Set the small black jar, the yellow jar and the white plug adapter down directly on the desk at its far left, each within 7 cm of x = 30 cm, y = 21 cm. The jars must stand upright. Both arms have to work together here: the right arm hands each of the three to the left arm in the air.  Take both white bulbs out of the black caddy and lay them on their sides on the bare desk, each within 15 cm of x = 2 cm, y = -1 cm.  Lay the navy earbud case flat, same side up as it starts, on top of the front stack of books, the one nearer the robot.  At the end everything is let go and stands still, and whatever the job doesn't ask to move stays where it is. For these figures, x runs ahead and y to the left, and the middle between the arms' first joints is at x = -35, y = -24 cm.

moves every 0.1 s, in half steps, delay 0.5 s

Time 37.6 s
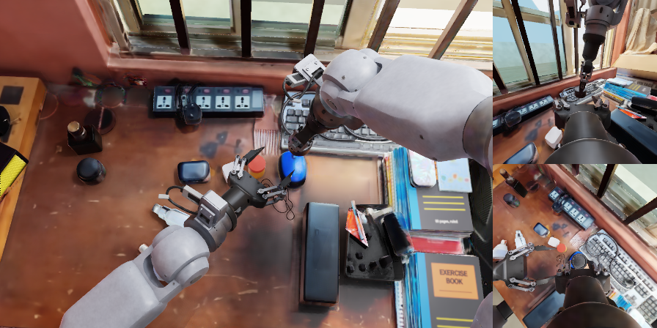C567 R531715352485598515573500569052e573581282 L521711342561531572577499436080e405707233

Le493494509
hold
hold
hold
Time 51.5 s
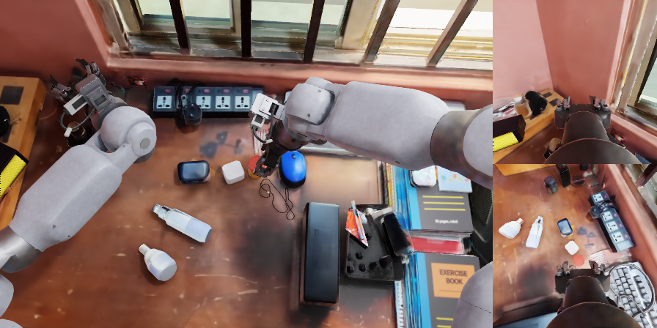C567 R509735348472595510533500595063e578604293 L401705395438531572576500566063e394680270

R500502498500500500487
R500502496500500500487
R500502496498500500487
R500476496
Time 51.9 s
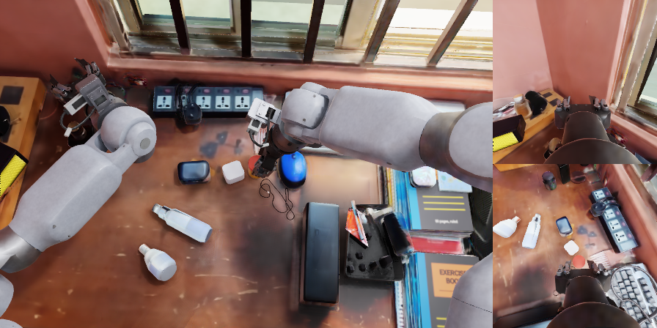C567 R508738348472595510533499594040e577606294 L401705395438531572576500566063e394680270

R500450498
R500424516502508502490
R499416526502516502490
R500416538502522500490
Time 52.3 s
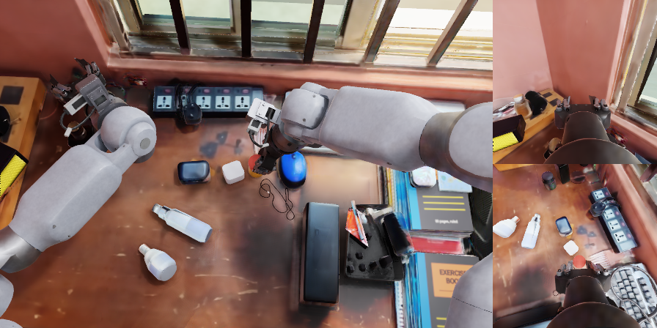C567 R508738348472595510533500594040e577605294 L401705395438531572576500566063e394680270

R501418544500526500490e480450482
R502450534502516500490e479466488
R504482518
R504502500
